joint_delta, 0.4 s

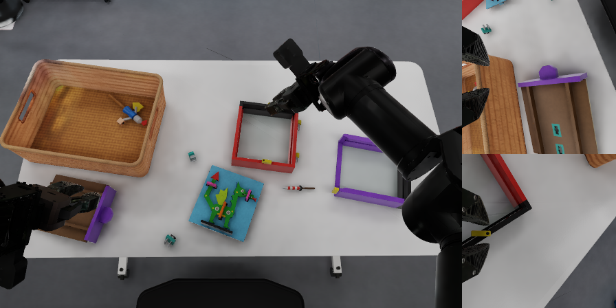R joints -74 -24 82 -53 -51 42 28, 640 -128 66, 32 39 -87, 76 -65 -1, 25. L joints -61 97 -76 -138 -77 -38 -29, 347 297 161, 47 -16 -87, 34 94 0, 31. Camera 146 -6 872, 39 -1 -92, 2 -100 2

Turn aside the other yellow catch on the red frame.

R482438482384464569454501 L500500500500500500500499
